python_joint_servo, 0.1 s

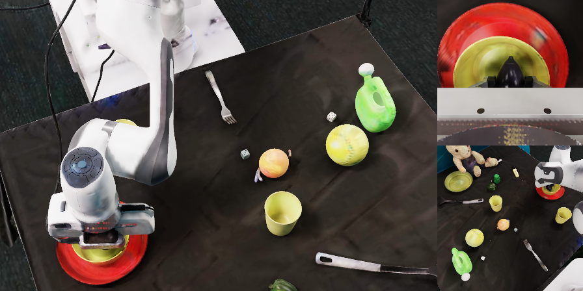R joints -16 27 -16 -105 9 132 29, 546 -336 47, -2 -2 -100, 35 94 -3, 38. Camera 1083 -324 1126, -50 22 -84, 40 91 0
arm.servo_j([-0.287, 0.469, -0.285, -1.841, 0.155, 2.309, 0.506])
arm.gripper.move(0.038)

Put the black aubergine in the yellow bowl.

arm.servo_j([-0.302, 0.479, -0.272, -1.833, 0.182, 2.314, 0.481])
arm.gripper.move(0.032)
